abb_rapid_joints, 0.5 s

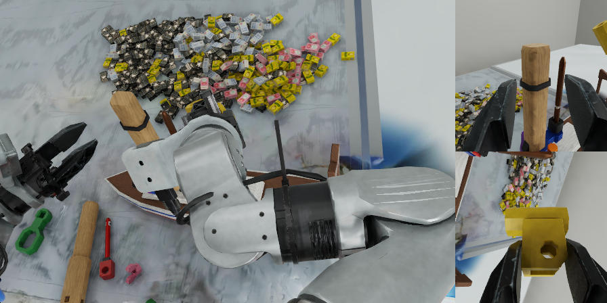R joints -68 -47 72 -46 -44 75 58, 321 -41 299, 77 28 -58, 51 29 81, 30. L joints -10 44 -10 12 -48 -21 -45, 328 149 257, 69 -71 15, -72 -70 0, 37. Camera 0 -198 717, 53 25 -81, 14 -97 -21
T_ROB_R: MoveAbsJ [-68.4,-47.2,71.8,-46.1,-43.5,75.0,58.5], vmax, fine, tool0;
T_ROB_R: g_MoveTo 30.0;
T_ROB_L: MoveAbsJ [-10.5,44.0,-10.4,12.0,-48.4,-21.0,-45.5], vmax, fine, tool0;
T_ROB_L: g_MoveTo 36.7;

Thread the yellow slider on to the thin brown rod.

T_ROB_R: MoveAbsJ [-50.5,-39.6,62.8,-34.6,-46.6,54.2,26.3], vmax, fine, tool0;
T_ROB_R: g_MoveTo 0.0;
T_ROB_L: MoveAbsJ [-10.9,44.2,-10.1,12.4,-48.7,-20.7,-45.5], vmax, fine, tool0;
T_ROB_L: g_MoveTo 37.8;
